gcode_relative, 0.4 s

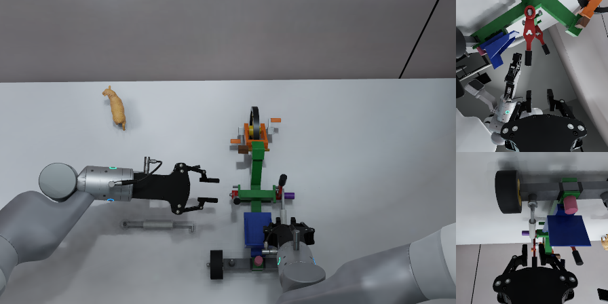R 424 -25 105, 65 -1 -76, -1 100 -2, 20. L 464 116 175, 3 -97 -23, 92 -6 39, 27. Camera 110 81 1052, 44 0 -90, 1 -100 0

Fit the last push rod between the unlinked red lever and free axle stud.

T1 G91 G1 X0.0 Y0.0 Z0.1 A0.1 B0.2 C-0.1 S20.1
T2 G91 G1 X-2.5 Y26.2 Z-29.7 A14.4 B4.2 C4.1 S27.0
